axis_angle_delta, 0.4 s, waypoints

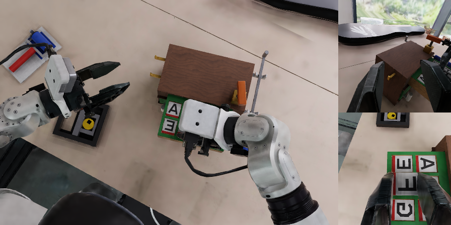R 255 3 134, -20 67 -71, 96 28 0, 27. L 266 143 191, 81 -57 -9, -54 -80 25, 40. Camera 146 -27 832, 17 10 -98, 50 -87 0

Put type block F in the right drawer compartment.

right position: -0.2 0.0 -1.0; rotation: -0.52 0.83 -0.23 0.7; gripper: 0.0
left position: 0.0 0.0 0.0; rotation: -0.35 0.69 -0.64 0.1; gripper: 4.0
